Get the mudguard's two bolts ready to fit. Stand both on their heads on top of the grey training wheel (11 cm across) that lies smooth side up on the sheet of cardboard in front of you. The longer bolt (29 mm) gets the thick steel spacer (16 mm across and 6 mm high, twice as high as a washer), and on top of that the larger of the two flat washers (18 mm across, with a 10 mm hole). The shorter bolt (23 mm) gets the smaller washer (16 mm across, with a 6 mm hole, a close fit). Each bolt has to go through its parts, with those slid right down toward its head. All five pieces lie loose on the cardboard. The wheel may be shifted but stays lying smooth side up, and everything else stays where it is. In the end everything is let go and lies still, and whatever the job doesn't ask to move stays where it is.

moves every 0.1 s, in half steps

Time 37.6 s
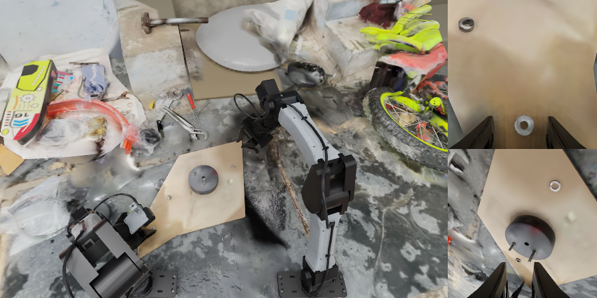C555 R520687383451587509564542436020 L448722325556571543560501420040

L504516498
L504512498
L504510498
L504508498
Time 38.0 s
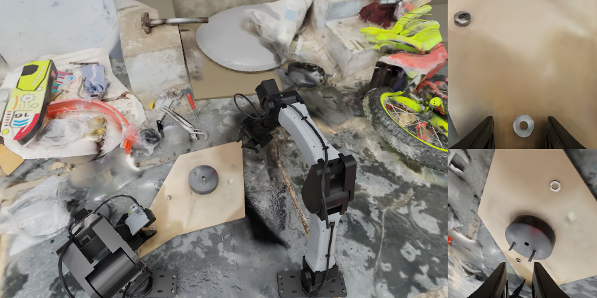C555 R519687383451587509564542436020 L448724325557570543560501420040

L504508498
L504510496
L502510496
L502510494
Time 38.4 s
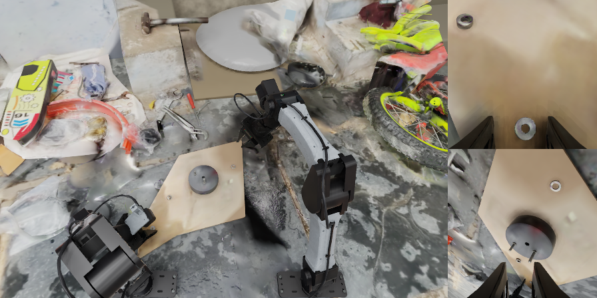C555 R519687383451587509564542436020 L448724326557569544560501420040

L502510494
L502510494496502504500
L502510494496502504500
L502510494496502502500
L500510492496502504495
L502510492494502504495
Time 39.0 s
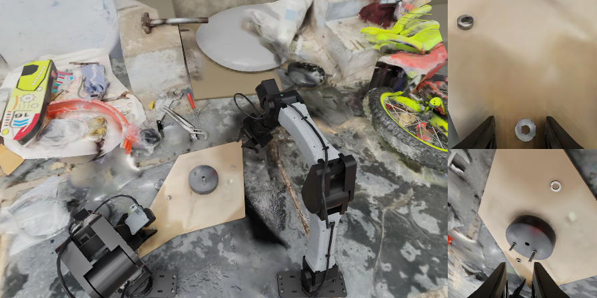C555 R519686384451587509564542436020 L448724326558569544561501420037

L502510492494502504492
L500510492494502504492
L498510492494502504492
L498510492494502504492
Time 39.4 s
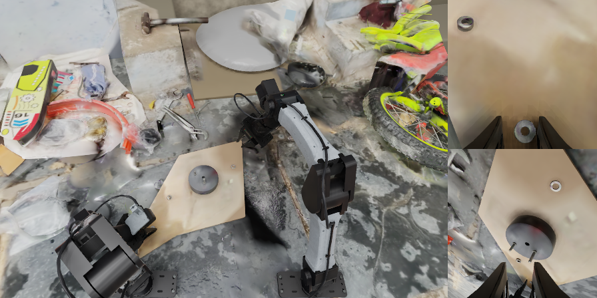C555 R519686384451587509564542436020 L448724326558568545561501421026

L498510492494502504492
L498510492494502504492
L498510492494502504492
L498510492494502504492
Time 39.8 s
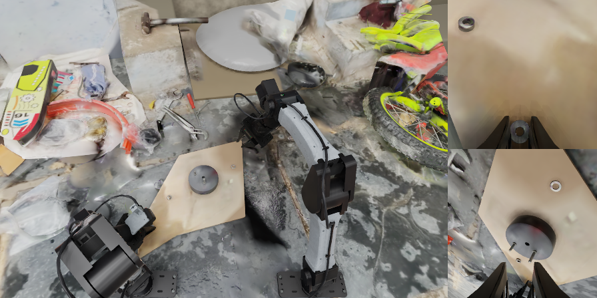C555 R519686384451587509564542436020 L448724326558568545561501421016

L500508492494502504493
L500508492494502504494
L500508492494502504495
L500508492494502504495
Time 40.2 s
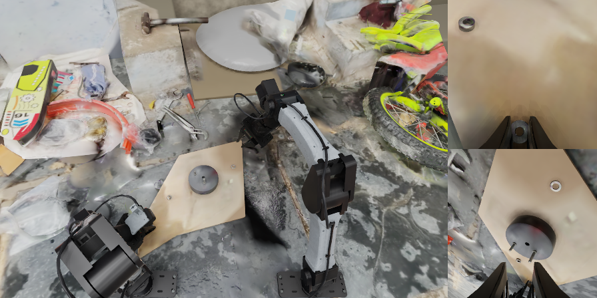C555 R519686384451587509564542436020 L448724326558568545561501421014

L500490494494500504506
L502470496494500504500
L512450518498490504500
L516430552506482504500
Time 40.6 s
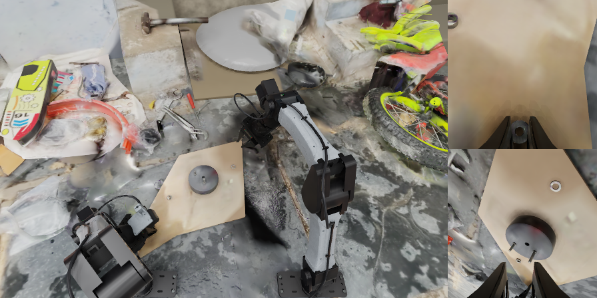C555 R519687384451587509564542436020 L450723324556573540559499419014

L526422576510472498500
L535424582506464488500
L538430574500462482500
L544438570496460478500
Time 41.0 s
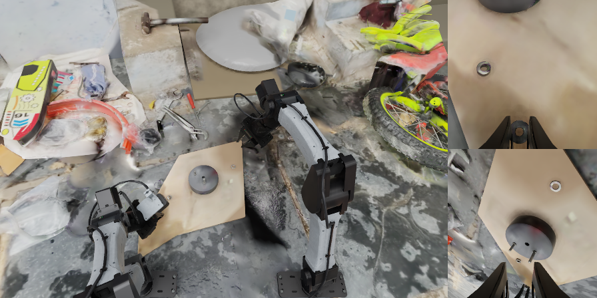C555 R519687384451587509564542436020 L456715335547573549566508425014

L544440574496460480500
L542442572496460482500
L542444574498460484500
L542448578498460486500
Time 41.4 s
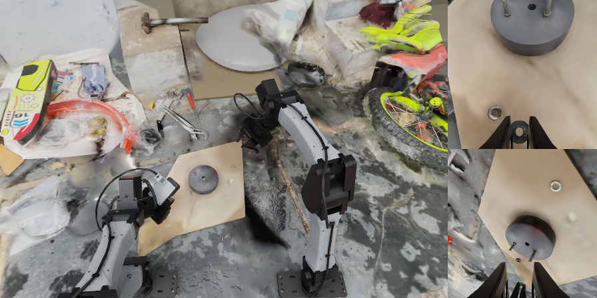C555 R519687384451587509564542436020 L465710345542572555576506435014

L540450576498462486500
L540454578500462488500
L540456578502464490500
L538454576504468490500
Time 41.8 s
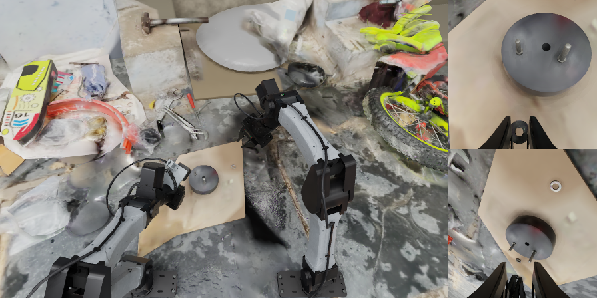C555 R519687384451587509564542436020 L472708355534573559585503447014

L522460554504476490500
L520462548506482490500
L524464546508486490500
L530462548508488492500
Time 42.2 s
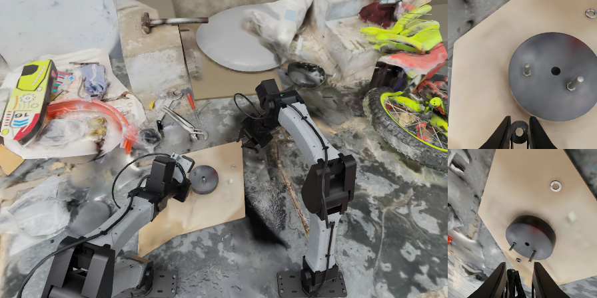C555 R519687384451587509564542436020 L474708361528574561590502456014

L528462544508490492500
L526462540508492490500
L524466536508494490500
L524470532508496490500
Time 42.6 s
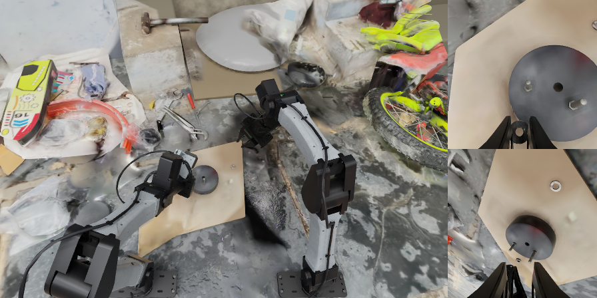C555 R519687384451587509564542436020 L476708364525574563592503460014

L524472532508498492500
L524472532508498492500
L524470532508498492500
L522468526508500490500
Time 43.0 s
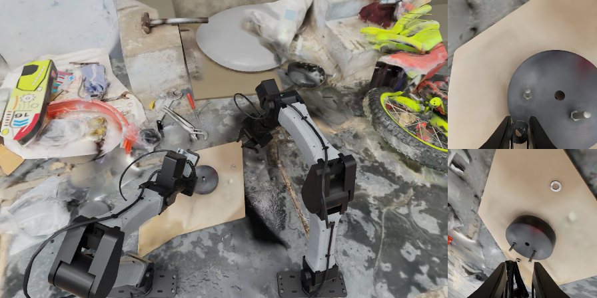C555 R519687384451587509564542436020 L477710366523574563593503463014

L520466524508502490500
L518464522508502490500
L518466520508504490500
L518464520508504490500
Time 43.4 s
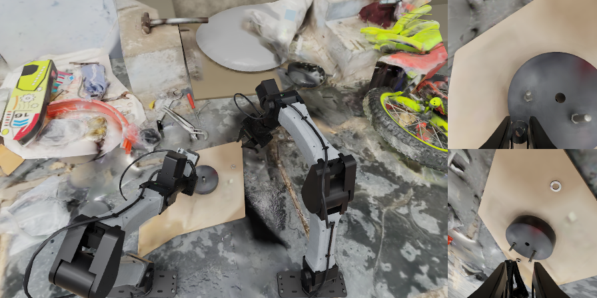C555 R519687384451587509564542436020 L477709366523573564593503463015

L518466520508504492500
L516472516506504492500
L512484508502504494500
L508492502
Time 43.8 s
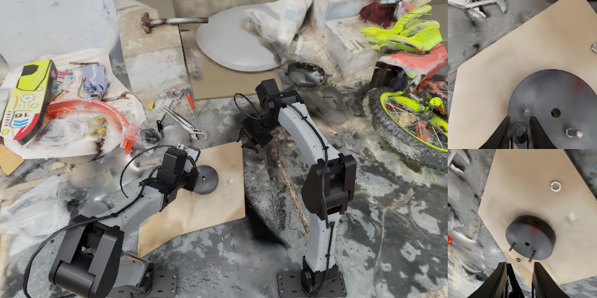C555 R519687384451587509564542436020 L479705369525570566593502463015

L506498500
hold
hold
hold
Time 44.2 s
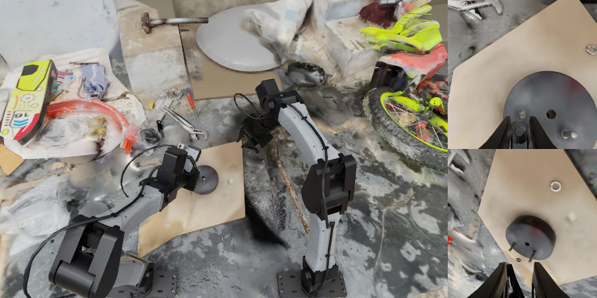C555 R519687384451587509564542436020 L480705369527570566592501462015

hold
hold
L500500504
L502500508
L506502512
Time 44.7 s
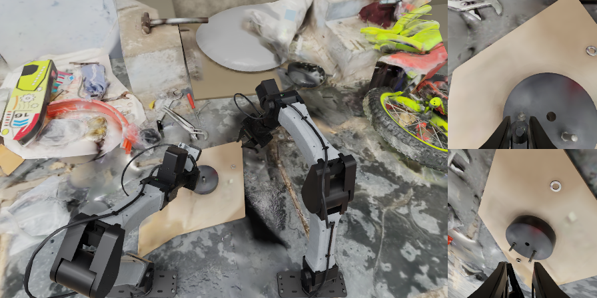C555 R519687384451587509564542436020 L480705369527571566592500462015

L506504512
L506506514
L506506514
L504508512
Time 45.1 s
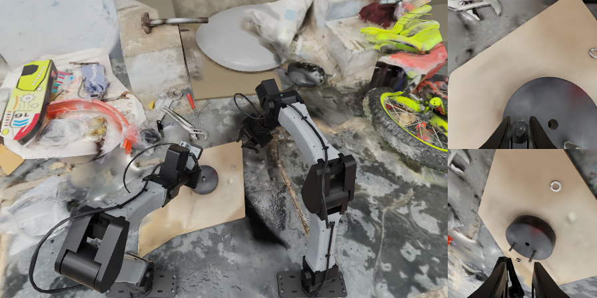C555 R519687384451587509564542436020 L481707371527571565592500462015

L502510508
L502510504
L500512500
L500510498
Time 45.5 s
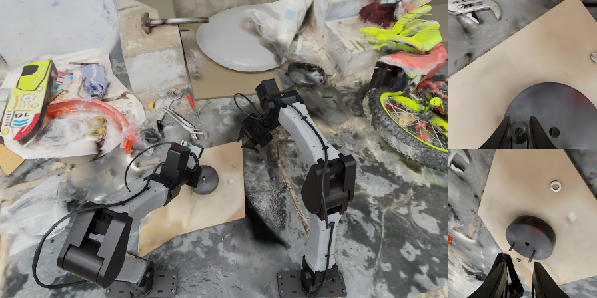C555 R519687384451587509564542436020 L481707373527570566592500462015

L498512496
L498512494
L498510494
L498510494
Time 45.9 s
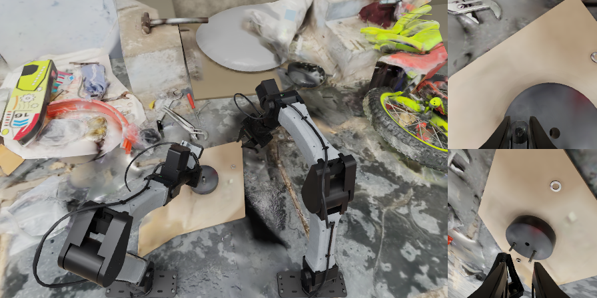C555 R519687384451587509564542436020 L481708373527570566592500462015

L498510494
L498510492
L498512492
L496512492
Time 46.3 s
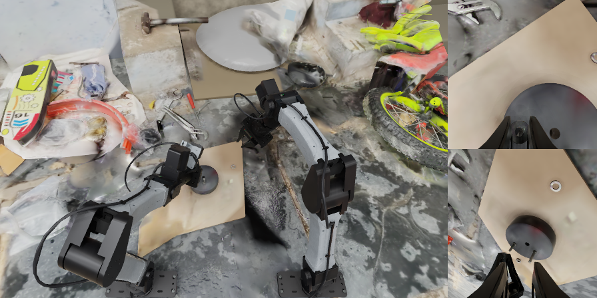C555 R519687384451587509564542436020 L481708373527570566592500462015

L498508494
L498504496
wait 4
L500500500
hold
L500502500
hold
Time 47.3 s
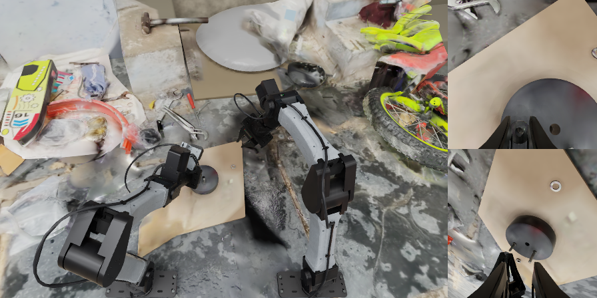C555 R519687384451587509564542436020 L481709372527571565592500462015

L500502500
L500502502
L500504502
L500504500
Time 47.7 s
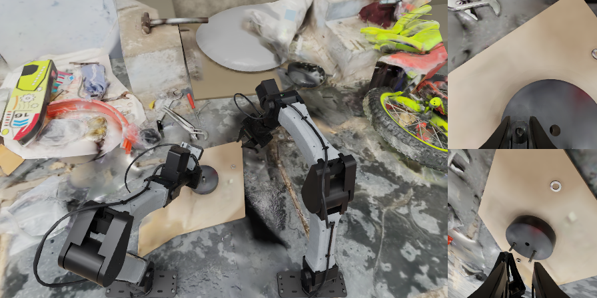C555 R519687384451587509564542436020 L481709372527570566592500462015

L498506500
hold
hold
hold
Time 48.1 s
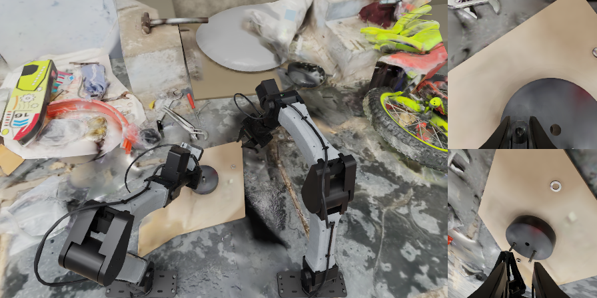C555 R519687384451587509564542436020 L481710372527571566592500462015

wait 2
L498500500498494496500
L498500500498490492500
L498500500496486488500
L500502500494484484500
L500500502496486488500
